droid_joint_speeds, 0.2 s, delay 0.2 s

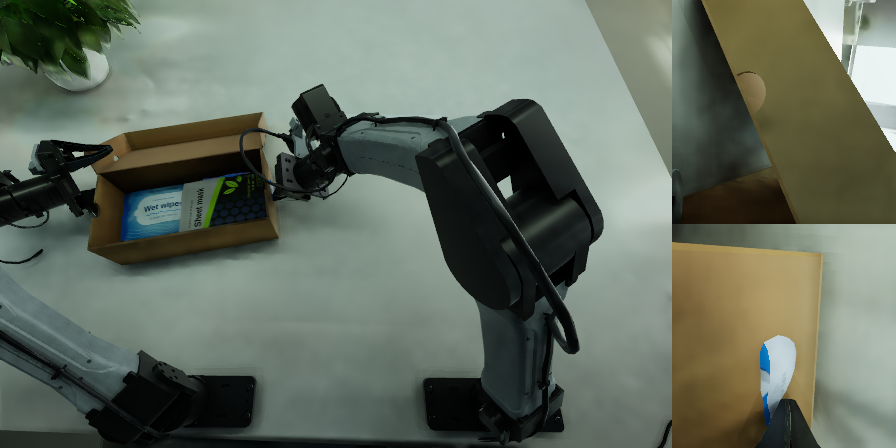R joints 33 125 82 -21 -37 32, 350 120 36, -3 70 -72, 16 -70 -69, 0. L joints 49 138 97 -66 69 15, 385 432 66, 64 -69 -34, 26 -22 94, 97. Camera 59 -2 572, 39 2 -92, 1 -100 -1

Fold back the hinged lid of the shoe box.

[0.00, 0.00, 0.00, 0.00, 0.00, 0.00, 1.00, 0.02, 0.02, 0.02, -0.05, 0.00, 0.04, 0.01]
